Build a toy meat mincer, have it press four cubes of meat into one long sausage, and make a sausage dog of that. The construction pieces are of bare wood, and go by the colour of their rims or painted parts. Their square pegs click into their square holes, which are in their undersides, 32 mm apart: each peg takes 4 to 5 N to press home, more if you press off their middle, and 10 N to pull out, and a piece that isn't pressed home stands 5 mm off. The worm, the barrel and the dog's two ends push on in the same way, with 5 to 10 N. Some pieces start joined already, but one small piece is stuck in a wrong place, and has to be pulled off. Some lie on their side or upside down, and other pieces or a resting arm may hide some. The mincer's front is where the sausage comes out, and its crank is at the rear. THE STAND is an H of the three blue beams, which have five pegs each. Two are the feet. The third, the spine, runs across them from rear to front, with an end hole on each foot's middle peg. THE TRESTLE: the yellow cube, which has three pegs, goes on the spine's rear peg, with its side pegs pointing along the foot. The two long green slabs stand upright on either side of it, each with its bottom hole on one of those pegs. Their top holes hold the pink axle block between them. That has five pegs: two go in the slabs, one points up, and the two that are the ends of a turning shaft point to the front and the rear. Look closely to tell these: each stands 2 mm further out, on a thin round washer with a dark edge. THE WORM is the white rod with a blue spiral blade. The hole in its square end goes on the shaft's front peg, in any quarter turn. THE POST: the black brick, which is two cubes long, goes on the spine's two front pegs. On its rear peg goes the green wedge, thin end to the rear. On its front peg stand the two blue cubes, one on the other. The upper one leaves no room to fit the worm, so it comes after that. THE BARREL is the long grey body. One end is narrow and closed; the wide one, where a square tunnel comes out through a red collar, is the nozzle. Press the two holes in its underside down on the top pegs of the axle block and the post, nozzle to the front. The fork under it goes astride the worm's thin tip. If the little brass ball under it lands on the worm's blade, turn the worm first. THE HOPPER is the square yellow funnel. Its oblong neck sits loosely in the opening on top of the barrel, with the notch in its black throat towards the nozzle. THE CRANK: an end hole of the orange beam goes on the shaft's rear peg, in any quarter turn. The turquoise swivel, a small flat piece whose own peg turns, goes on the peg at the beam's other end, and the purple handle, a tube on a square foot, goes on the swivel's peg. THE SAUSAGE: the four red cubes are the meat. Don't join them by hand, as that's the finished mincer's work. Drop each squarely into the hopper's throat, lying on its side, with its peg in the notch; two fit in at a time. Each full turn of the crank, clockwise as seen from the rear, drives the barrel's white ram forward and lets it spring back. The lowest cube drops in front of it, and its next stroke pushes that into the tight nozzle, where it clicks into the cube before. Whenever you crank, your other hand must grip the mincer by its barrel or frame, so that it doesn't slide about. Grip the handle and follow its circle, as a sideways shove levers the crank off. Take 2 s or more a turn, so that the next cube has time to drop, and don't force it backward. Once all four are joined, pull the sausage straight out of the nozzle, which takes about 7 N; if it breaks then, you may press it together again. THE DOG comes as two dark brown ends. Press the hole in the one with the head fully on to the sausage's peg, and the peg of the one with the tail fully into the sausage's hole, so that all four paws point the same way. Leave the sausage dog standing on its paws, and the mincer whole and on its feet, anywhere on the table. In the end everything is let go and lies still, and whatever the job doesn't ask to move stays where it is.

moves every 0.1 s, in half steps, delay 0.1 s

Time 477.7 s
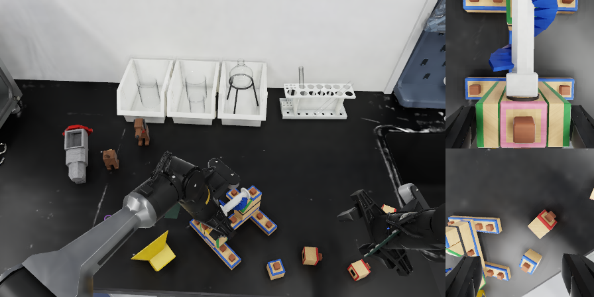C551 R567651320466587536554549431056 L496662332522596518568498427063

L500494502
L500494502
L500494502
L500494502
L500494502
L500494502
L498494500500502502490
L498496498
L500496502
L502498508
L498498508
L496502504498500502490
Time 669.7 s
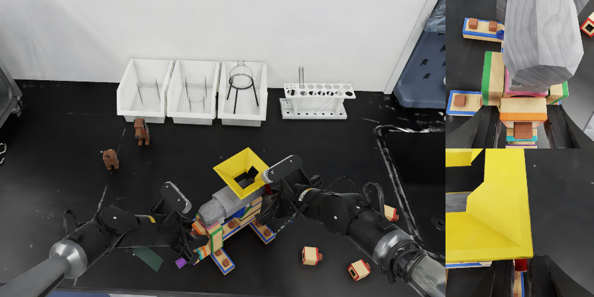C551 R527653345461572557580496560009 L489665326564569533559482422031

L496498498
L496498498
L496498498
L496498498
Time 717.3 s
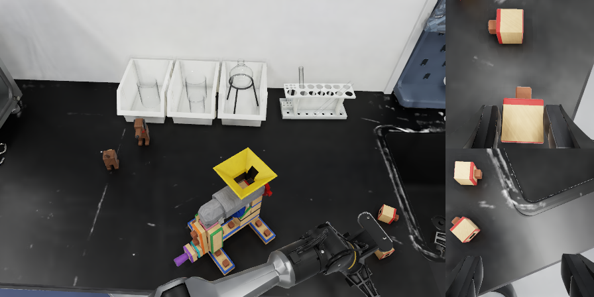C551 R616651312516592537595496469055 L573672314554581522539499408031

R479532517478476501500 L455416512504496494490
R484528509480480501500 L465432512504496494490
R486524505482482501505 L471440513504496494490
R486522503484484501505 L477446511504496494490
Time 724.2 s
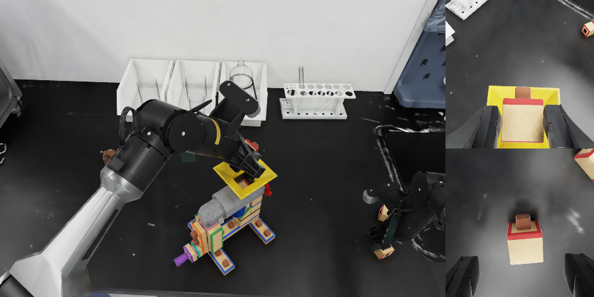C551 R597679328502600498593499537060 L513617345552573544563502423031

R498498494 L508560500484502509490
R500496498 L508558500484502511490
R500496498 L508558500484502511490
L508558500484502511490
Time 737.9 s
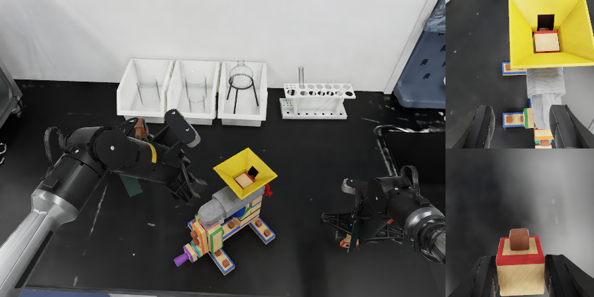C551 R573676328500600506597502476031 L486629336551578536556501417040

R459498480500532504490 L458558458490502500500
R463500478498532504490 L462564456488502501500
R465504478498532504490 L466568454486502499500
R465504476496532504490 L468572451484500499500
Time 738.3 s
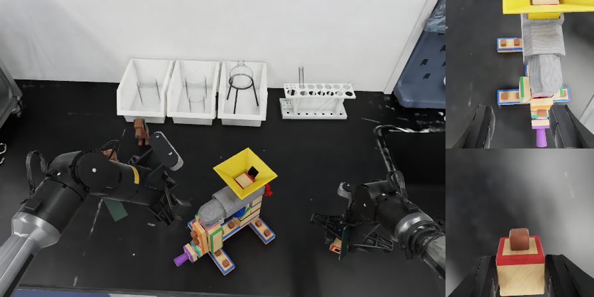C551 R567676324499600505591503459031 L479638328550580532556498417040

R473502483498522502490 L478554465488500499500
R477506481498522500490 L482556463486502499500
R477510477496524500490 L482564457482502499500
R475514471494528500490 L477576447478500499500
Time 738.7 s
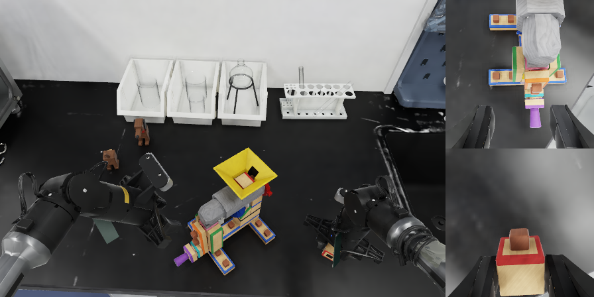C551 R563677321499600502585502448031 L475646322549582529557494418040

R481510479496522500490 L484562457482500499500
R483514479496518500490 L488564457482500497500
R485516479496516498490 L492564456480502497500
R485518481496516498490 L492566454478502497500
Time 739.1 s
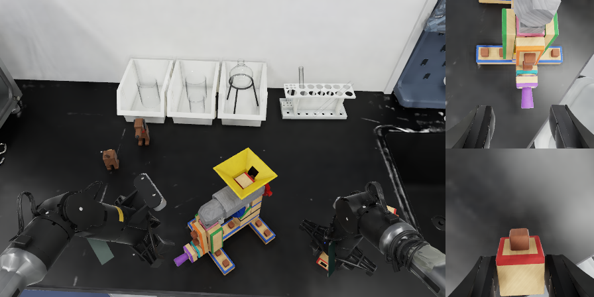C551 R560680317499600499579500438031 L471655316548584524558490419040

R487516485496514498490 L494560458480502497500
R494512490498510498490 L498542468484502497500
R496516492498506498490 L503538474484502497500
R496518494 L507538476484502497500
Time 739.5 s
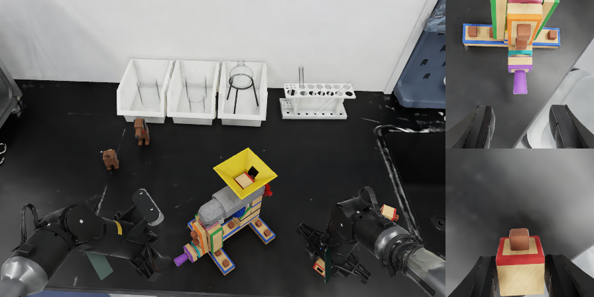C551 R559681315500600498574499433031 L470660313548585521558487420040

R496520496498504498490 L507540474484502497500
R498520496 L507540474484502497500
R498520494 L507540474484502497500
R498518494 L509540474484504497500
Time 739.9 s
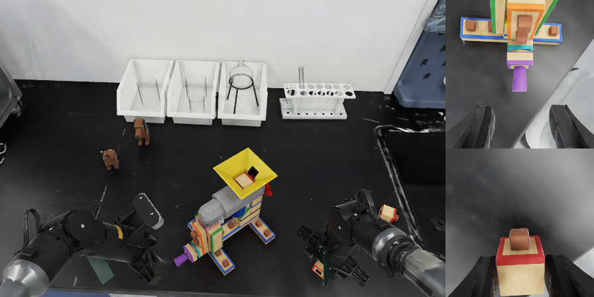C551 R558683315500600498573499432031 L470663312548585521559486421040

R498518496 L511538475482504497500
R500518498 L513538477482504497500
R500516498 L511534479484504497500
R500512498 L509532478484504497500
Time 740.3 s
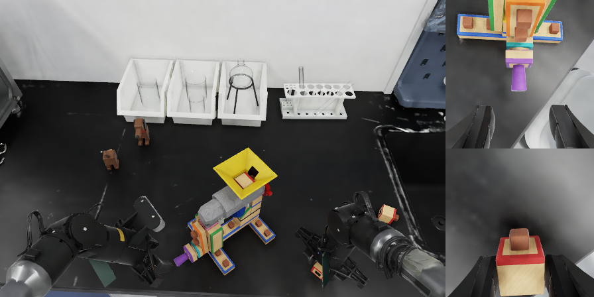C551 R558685314500600498573499432031 L470665312548585521559486421040

R500510496 L509528478484504497500
R500510496 L509526478484504497500
R500508496 L509526476484504497500
R500506498 L509526476482504497500
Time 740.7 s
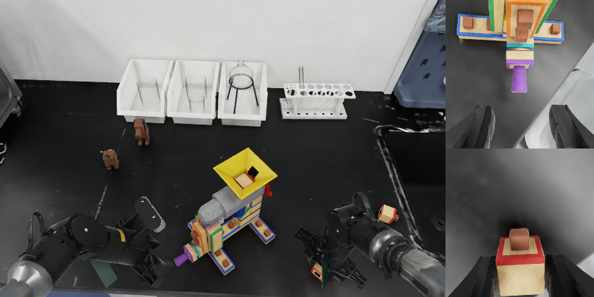C551 R558685314500600498573499432031 L471665312548585521560486421040

R500506498 L507526476482504497500
R500504498 L507526476484506497500
R500504498 L507526476484506499500
R500504498 L507526476482504499500
R500504498 L507526478482504497500
R500504498 L507526478482504497500
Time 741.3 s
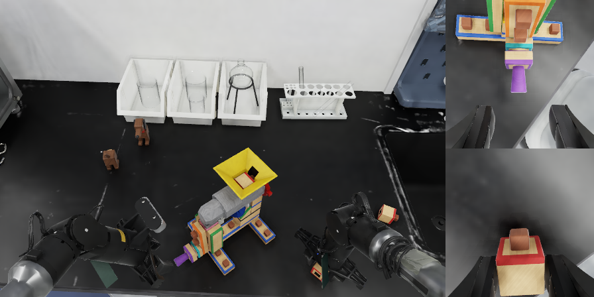C551 R558685314500600498573498432031 L471666312548585521559486420040

R500504498 L507526478484504499500
L507524478484504497500
L507524478484504497500
L507524476484504499500
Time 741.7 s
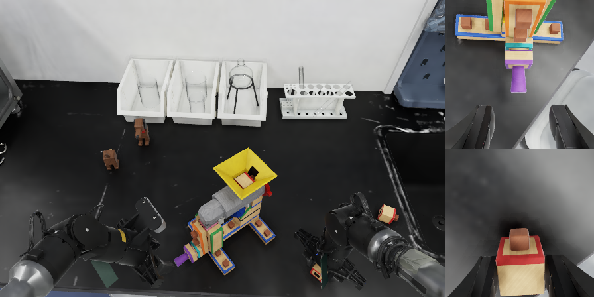C551 R558686314500600497573498432031 L471666312548585521559486420040

L505524476484504497500
L505524478484504497500
R502502500500502502490 L505524478484504499500
R500504500 L507524476482504497500
R500508502498502504490 L505524478484504497500
R498512502498504506490 L505524478484504499500
R498512502498504506490 L505524478484504499500
R498510502498502506490 L505524478484502497500
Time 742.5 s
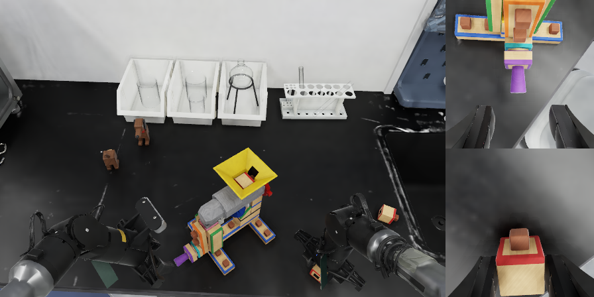C551 R558688314499600497572498431031 L471666312548585521559486420040

R500508502 L505524478484504497500
R500504500 L505524478484504499500
L505524478484504499500
L505524478484504497500
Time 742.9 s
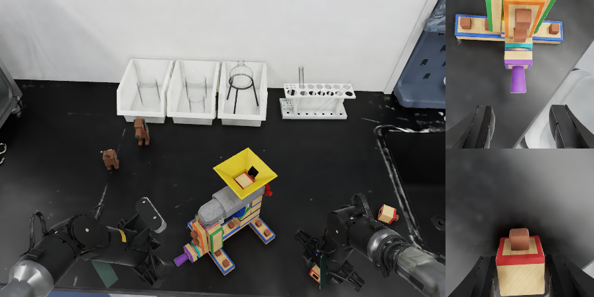C551 R558688314498600496572499430031 L471666312548585521559486420040

L505524478484504497500
L505524478484504499500
L505524478482504497500
L505524478482504497500
L505524478484504499500
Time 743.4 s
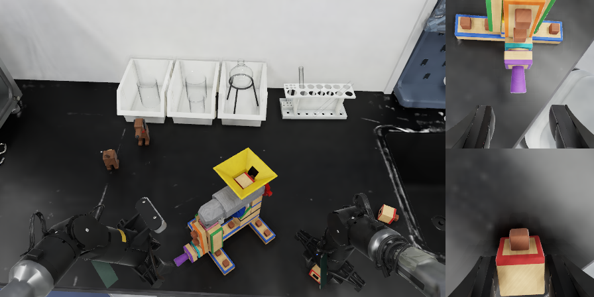C551 R558688314497600496572499430031 L471666312548585521559486420040

L507522476484504497500
L505522478484504497500
L505522478484504499500
L505522478484504497500
L505522478484504497500
R498502502500500500526 L507524480486504497500
R498500504500500502526 L509524482488502497500
R498498504502502502521 L516532489490502496500
R498492506 L522542493492502496500
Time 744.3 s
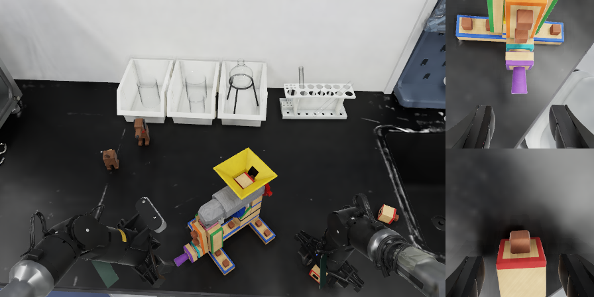C551 R558689314496600496572500430055 L471666313548585522559487421040

R500486506 L526552493490504496500
R500482506504502502500 L526560491486504499500
R498464508 L521554487484504499500
R499446512506502502500 L515546483484502499500
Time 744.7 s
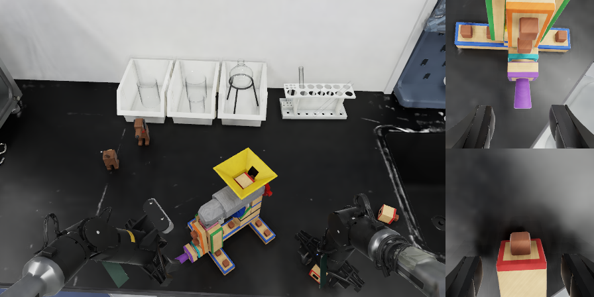C551 R558688314496600497571501430056 L474671315549584524559488420040

R501426514506500502500 L511536479484502499500
R507414514508500504500 L507530476486504499500
R515418521514492505500 L507526474486504499500
R521426529520484509500 L505526474484504499500
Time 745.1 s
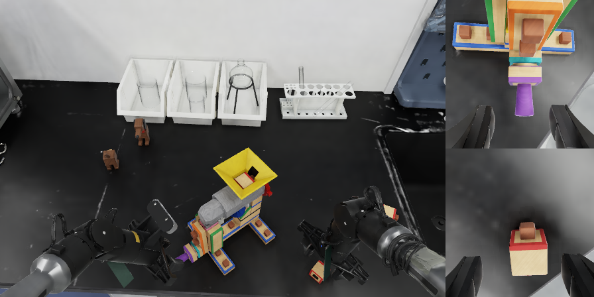C551 R558678317494600501572505431056 L475672316549584524560488421040

R520438537529474511495 L505524474484504499500
R514444545533468510495 L505524476484506499500
R504446550536464506494 L505524476486506499500
R496448552540462504500 L505524476486506499500
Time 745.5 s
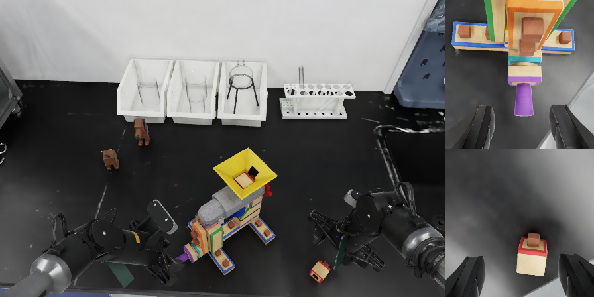C551 R562672322488598512581517444050 L475672316549584524560488421040

R486448551540460502500 L505524476484504497500
R482448549540460502500 L505524474484504497500
R478448545538462500495 L505524474484504499500
R478446545540462498495 L505526474484504499500
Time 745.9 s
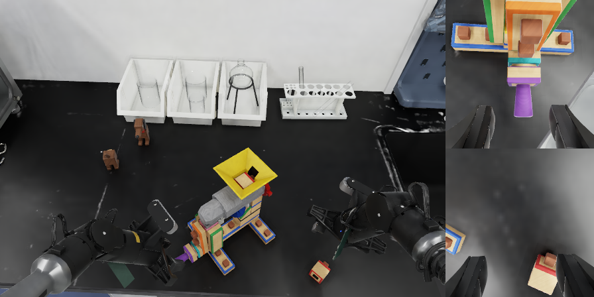C551 R560667328482595525591525468046 L475672316549584524560488421040

R476442545542462496495 L503526474484504499500
R472440545542462494500 L503524474484504499500
R468436544542462494500 L503524474484504499500
R464434542544464494500 L503526474484504499500
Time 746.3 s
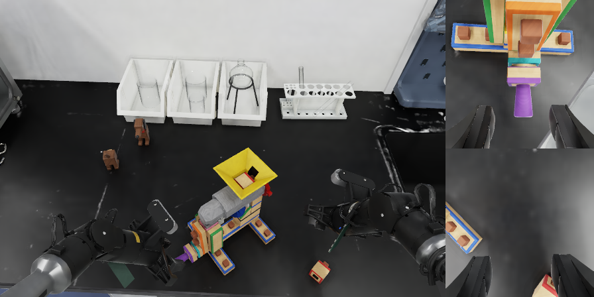C551 R557663333479591535597525493041 L475672316549584524560488421040

R460428544546464494500 L503524476484504499500
R456424544546464494500 L503524474484504499500
R450424540546462492500 L503526474484504499500
R446420539548462494500 L503526474484504499500
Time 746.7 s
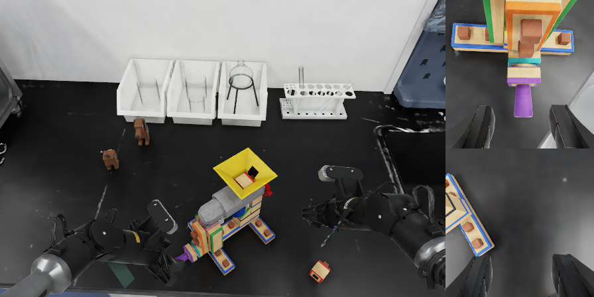C551 R552659337475586544596519519041 L475672316549584524560488421040

R438416537548462494500 L503524474484504499500
R432414533548464494500 L503524474484504499500
R447426529536476498500 L503526474484504499500
R449430526534480500500 L503526474484504499500
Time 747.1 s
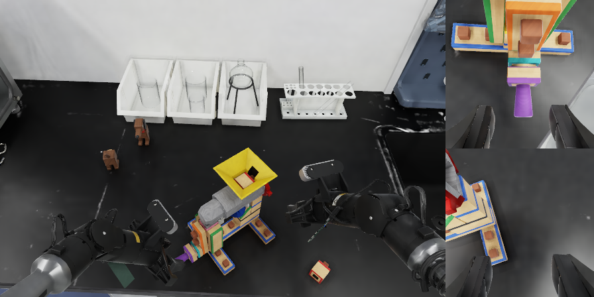C551 R543654339469580551590508542041 L475672316549584524560488421040

R451432524532482502500 L503524474484504499500
R449434524532482502500 L503526474484504499500
R457438524528488505500 L503526474484504499500
R463444526524492505500 L503524474484504499500
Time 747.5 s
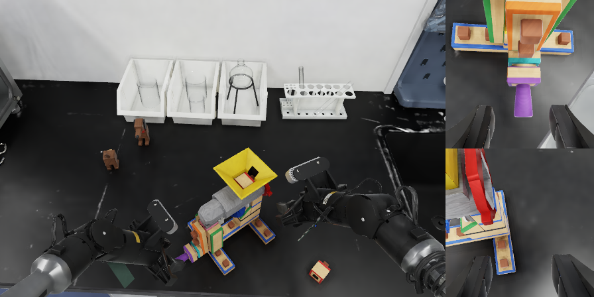C551 R537651339465577554585502553041 L475672316549584524560488421040

R465450528522494507500 L503524474484504499500
R467452528522494507500 L503524474484504499500
R469452527522494507500 L503524474484504499500
R469450527520496507500 L503526474484504499500
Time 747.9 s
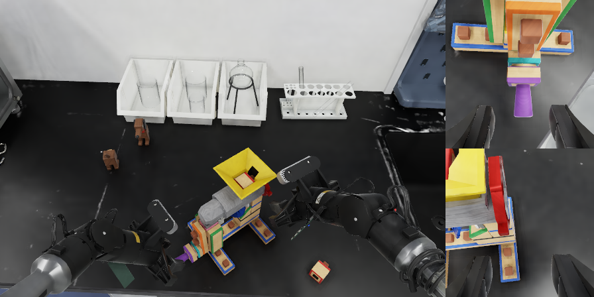C551 R534651340463576554582499557041 L475673316549584524560488421040

R475450525518498507500 L503522478486504499500
R479452525518500509500 L503514484490504498500
R479456527518502509500 L503508488492504498500
R481456527518502509500 L503508488494502498500
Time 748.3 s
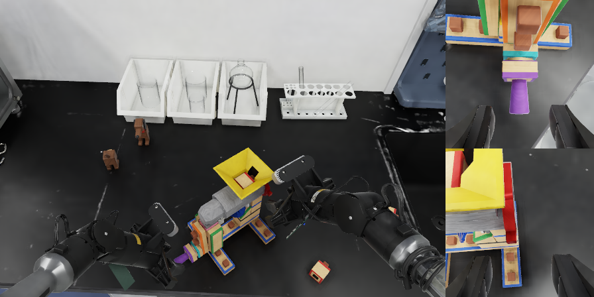C551 R532651341462575554581498559041 L476674314549585521559485421040

R485454523516502509500 L503508488494502498500
R487452521516502509500 L504506490494502498500
R487450521516502509500 L502506490494502498500
R489450521516504509500 L502506490494502498500
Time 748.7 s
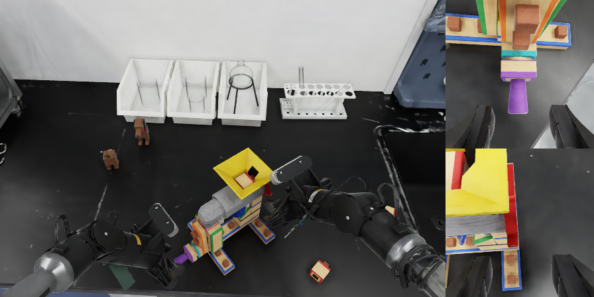C551 R531652341462575554580498559041 L476674314549585521559485421040

R489450521516504509500 L502506490494502500500
R489450521516504509500 L504508490494502500500
R489450521516504509500 L502506490494502498500
R489450521516504509500 L502506490
R489450521516504509500 L502506490
R489450521516504509500 L502506490494502500500
R489450521516504509500 L502506490494502500500
R489450523516504509500 L502506490
R500500500500500500500 L500500500500500500500
R500500500500500500500
hold
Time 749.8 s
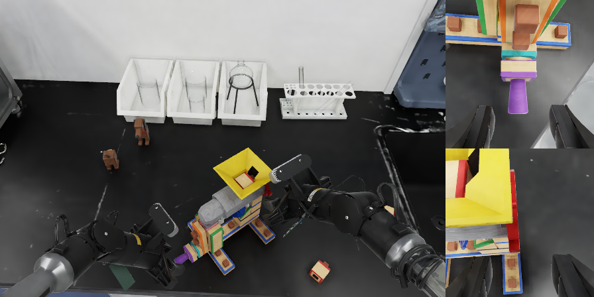C551 R531652341462575554581498559041 L476674314549585521559485421040

R498486506
R498482506506502504500
R498482506506502504500
R496478504504500504500
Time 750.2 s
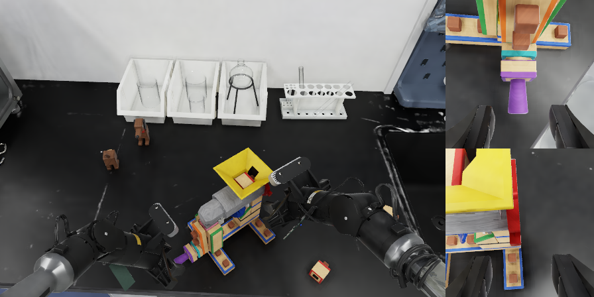C551 R531653341462576553581498559041 L476674314549585521559485421040

R492468502504500506500
R492464500506500506500
R492464504506500506500
R492464506508500506500
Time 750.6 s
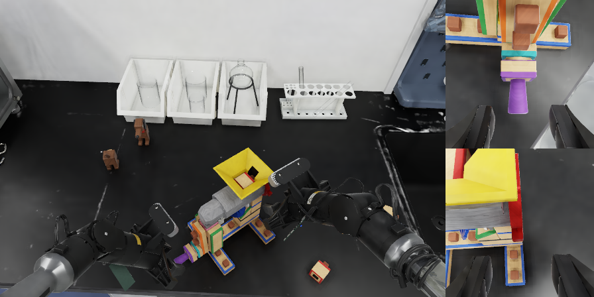C551 R531653340462577552580499560041 L476674314549585521559485421040

R492464506508500506500
R494466506508502506500
R494466506508502506500
R494466508508500506500
R492466506508500506500
R494466506508500506500
R494466508508502508500
R494466508508502506500
R494466508508502506500
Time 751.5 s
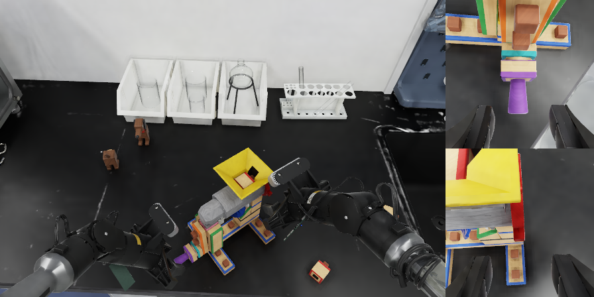C551 R531653340462577551580499560041 L476674314549585521559485421040

R494466508508502508500
R494466508508500506500
R494466508508502506500
R494466508508502506500
R494468508508502506500
R494468508508502506500
R494468506508502506500
R494468506508500506500
R494468508510500506500
R494468508510502506500
R494468508508502506500
R494468508508502506500
R494468508508502506500
R494468508508502506500
R494468508508502506500
R494468506508502506500
R494468506508502506500
R494472506508500506500
